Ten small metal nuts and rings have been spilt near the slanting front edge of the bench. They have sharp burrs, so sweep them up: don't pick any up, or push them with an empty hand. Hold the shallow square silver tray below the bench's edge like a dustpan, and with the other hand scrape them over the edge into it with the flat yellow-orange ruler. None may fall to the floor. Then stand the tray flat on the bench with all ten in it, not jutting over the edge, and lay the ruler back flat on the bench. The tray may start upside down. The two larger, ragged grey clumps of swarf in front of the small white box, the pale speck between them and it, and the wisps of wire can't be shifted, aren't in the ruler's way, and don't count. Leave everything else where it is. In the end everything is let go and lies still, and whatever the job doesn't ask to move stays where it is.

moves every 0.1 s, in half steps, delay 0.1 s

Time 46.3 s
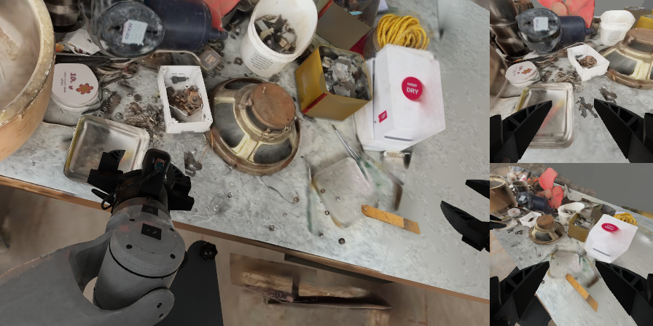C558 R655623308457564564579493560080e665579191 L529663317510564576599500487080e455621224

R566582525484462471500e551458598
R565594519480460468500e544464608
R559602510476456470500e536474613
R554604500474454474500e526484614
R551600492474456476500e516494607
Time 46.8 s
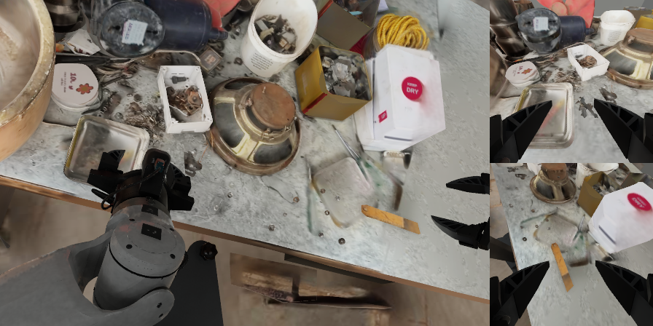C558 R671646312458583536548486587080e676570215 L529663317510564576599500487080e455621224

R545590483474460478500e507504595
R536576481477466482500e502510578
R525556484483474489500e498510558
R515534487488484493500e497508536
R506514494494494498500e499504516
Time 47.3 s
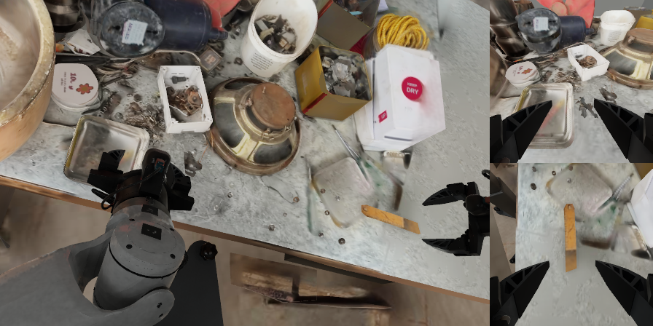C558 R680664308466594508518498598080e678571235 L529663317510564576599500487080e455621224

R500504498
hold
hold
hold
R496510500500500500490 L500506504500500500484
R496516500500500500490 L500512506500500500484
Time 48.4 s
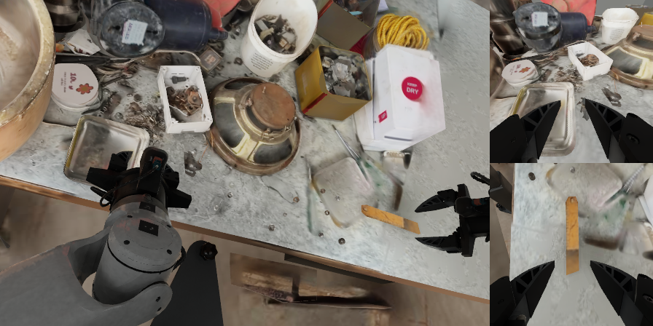C558 R680669308466594506516500599061e678572238 L528666318510564576599500487050e456622224

R498512500500500500489 L502512502500500500484
R498510502500502500494 L502510502500500500492
R496510500 L502508502
R498506502 L502506500
R500506500 L502506500
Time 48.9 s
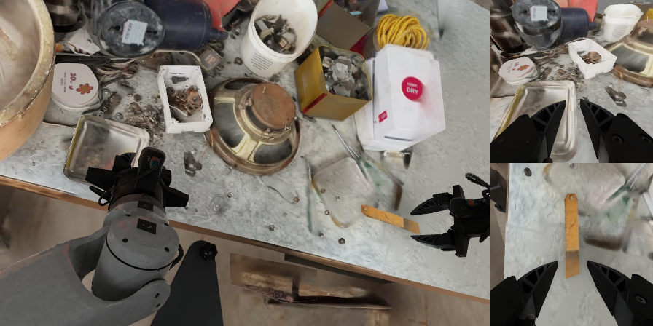C558 R679671308466594506517500599051e677572239 L528669319509564576599500488034e456622225

R500506502 L502506500
R500506500 L502508498
R498506500 L504508498
R500506500 L504510498
R500506500 L502510498
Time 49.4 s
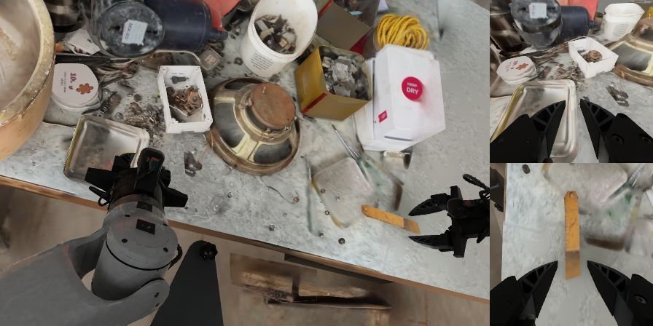C558 R679673308466594506517500599051e677572240 L528670320509564576599500488034e457622225

L502506496
R500504502 L502506496
R500506502 L502508498
R500508500 L502510498
R498510498 L502510496
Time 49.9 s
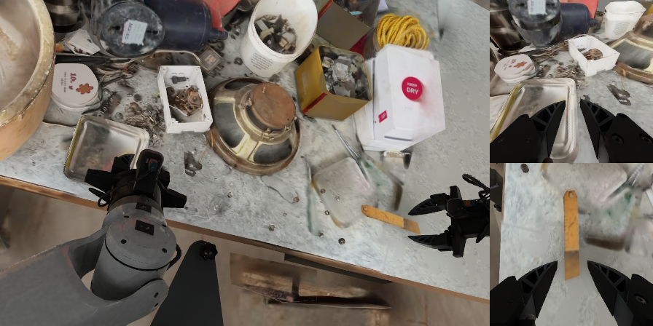C558 R679673308466594506517500598051e677572240 L528672320509564576599500488034e457623225

R498512498 L502506496
R498510498 L502504496
R498510498
R498510498
R498510498
R498510498
R498510498
R498510498
R498510498
R498510498
R498510498
R498510498
R498510498
R498510498
R498504498
R498498498
R498498498500498500460 L500500500500500500466
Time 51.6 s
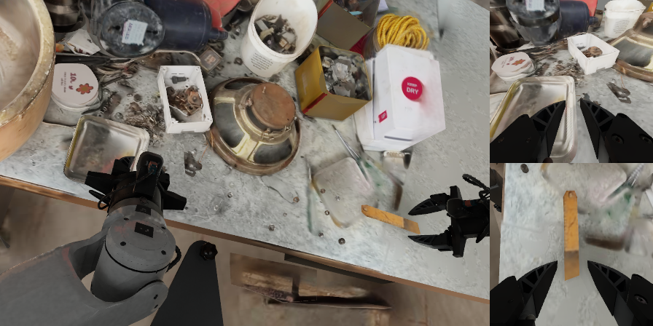C558 R679673308466594506517500598051e677572240 L528673319510564576599500487034e457623224

R500498498500498500460 L500500500500500500466
R502500500500500500464 L500500500500500500480
R502500500500500500479
R502500500500500498479
R500500500500500500479
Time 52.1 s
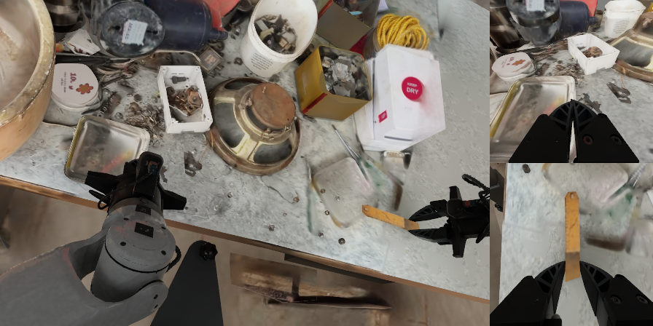C558 R679673308466594506517500599022e677572240 L528673319510564576599500487002e457623224

R494494502500502500490 L500488498500504502498
R488490503 L500478494500506504498
R483486507500504500490 L502468494502506504498
R485486507 L500466498502506504499
R486484505502504500490 L500464498502506504499
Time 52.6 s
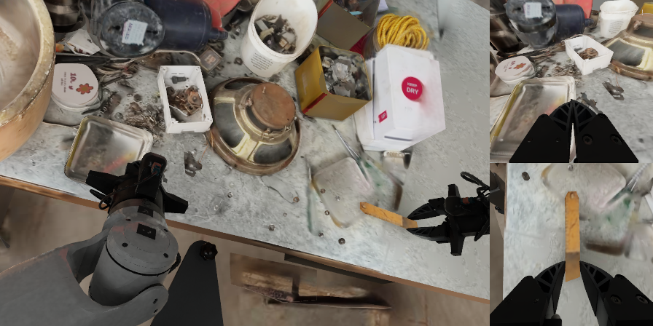C558 R676672309466594506519501598022e677572239 L529669317511565575599503483002e455621224

R488486505 L498468500504504504499
R483492507502506498490 L500478494504508502499
R475496508500508498490 L501488486502514502499
R471496508500508500490 L501492482500516502499
R471496510502508500490 L501492482500516502499
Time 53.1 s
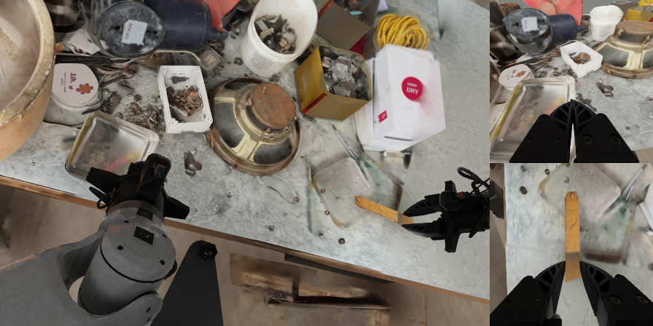C558 R671670310467594507524501597022e678571237 L530665315516564575597505475002e452617223

R479496509502506500490 L501494486502512500499
R479496507502506500490 L499494486502512500499
R477498508502510500490 L501494482500514500499
R471498510502510500490 L501494482502516502499
R471498508500508500490 L501494482502516502499
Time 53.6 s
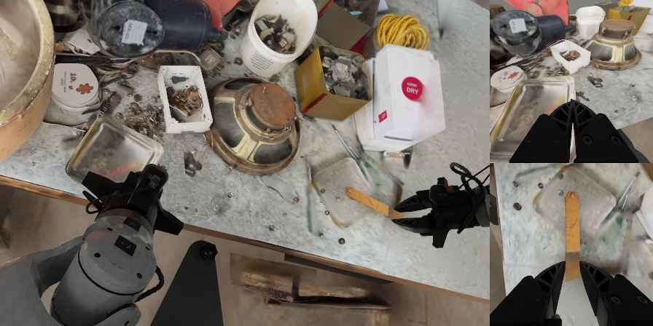C558 R665670312468594510531500595022e678571236 L530664310526564572593504462002e446611221

R477496506500506500490 L499494486500512500499
R479496509502506500490 L499492490502512500499
R477496510502506500490 L501492488502512500499
R479498507500508500490 L501494486502512502499
R479498507502506500490 L503494488502512500499
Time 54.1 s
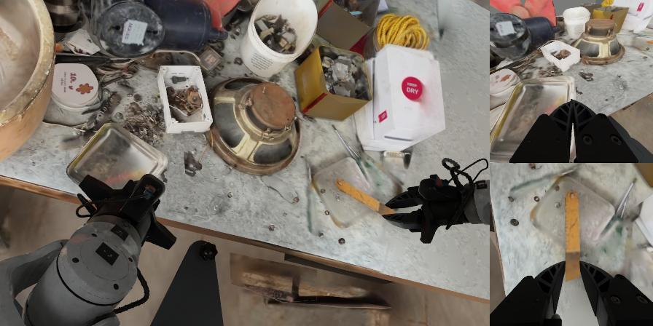C558 R659670313469594512537501593022e678571236 L531663305535564568587505451002e442606218

R479496507502504500490 L501494490500510500499
R484496505500506500490 L499494492500508502499
R490498505 L500494494502506500499
R489498507502504500490 L502494494502506500499
R487498507 L503496492502508500499
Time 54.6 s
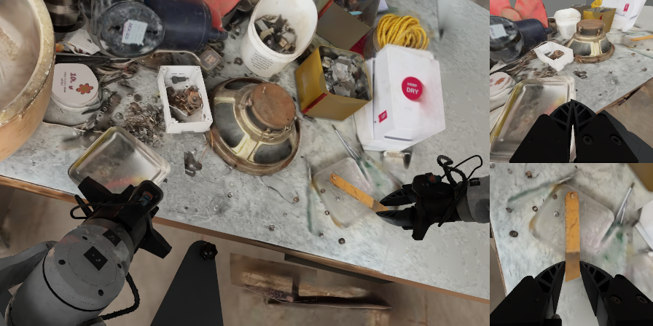C558 R655670314470594513542501591022e678571236 L531663303540564565583505445002e440602217

R486498505500502500490 L502496494502508500499
R488498505 L498496496500506500499
R490498505502502500490 L500494496
R490498505 L500494498502504500499
R492498503500504500490 L502494496
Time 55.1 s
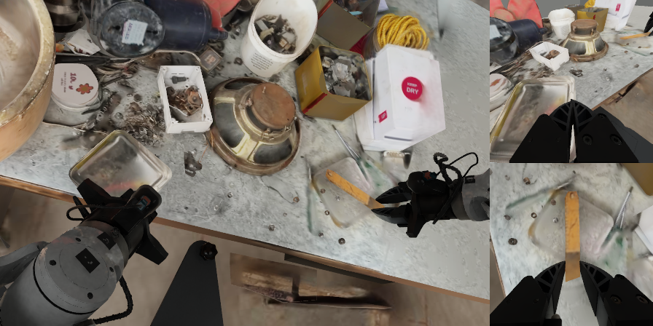C558 R652670315470594514543500590022e678571237 L532663301544564563580505440002e439600216

R494498504 L500496496502504502499
R492498503 L502496496500504500499
R492498503502502500490 L502496496500504500499
R492498503 L500496498502504500499
R492500503500502500490 L500496498502504500499
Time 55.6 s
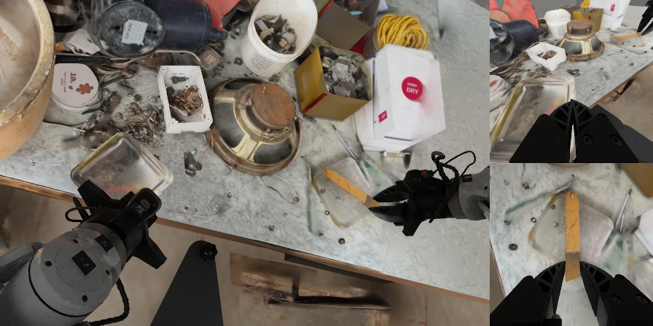C558 R651670315470594515545500589022e678571237 L532662299546564562578505437002e439598216

R494500504 L500496498500504500499
R492498503500502500490 L502496498500504500499
R492498503 L500496498502504500499
R492498503502502500490 L500496498502504500499
R496498504
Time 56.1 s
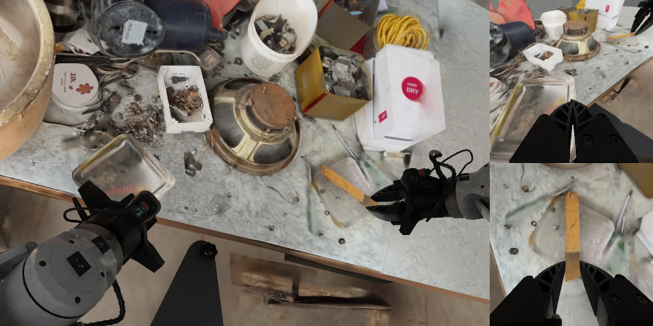C558 R649670316471594515547500588022e678571237 L532662298548564560575505435002e438597215

L500496502
L502496502
L502496502
L502496502
L502496502
L502496502
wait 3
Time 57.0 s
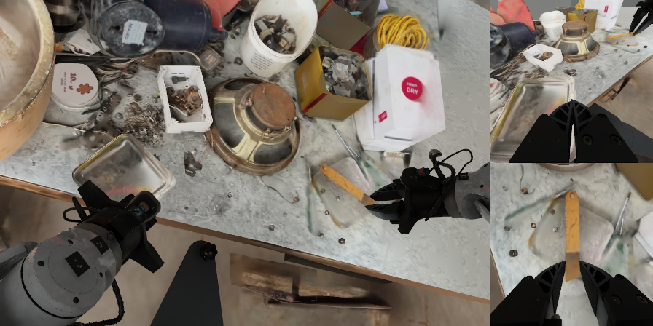C558 R649670316471594516547500588022e678571237 L532662298548564560575505434002e438597216

hold
L512498499500504498499e502506506
L550498496498510494499e510520525
L599496487499520488499e522540550
L646488477499532482499e536550577
L676482459501544482499e551550600
L691478436503554486499e565542621
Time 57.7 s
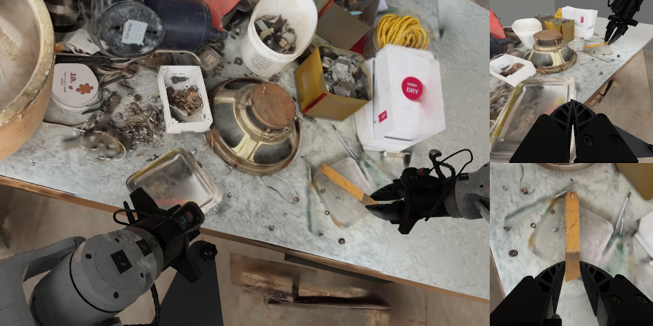C558 R649670316471594516547500588022e678571237 L556660294564559549562497422002e444604227

L687482410505562492499e579524632
L667492390508566499499e586502637
L631510383512566507499e591482629
L590526388515560513499e590468613
L555536406515552517499e582462590
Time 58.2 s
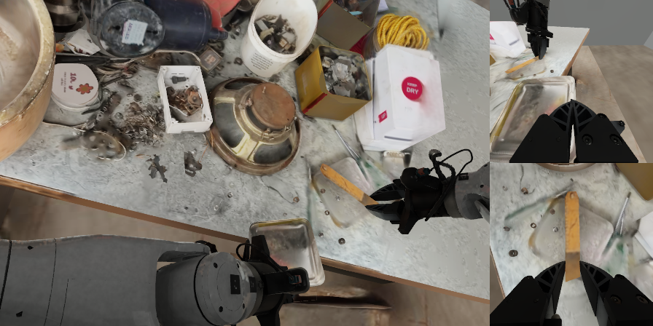C558 R649670316471594516547500588022e678571237 L596660267582557510512501401002e463607257

L527536428511540517499e565466565
L511526463509522511499e539476537
L501512486504510504499e517488515
L500504500
L500502504
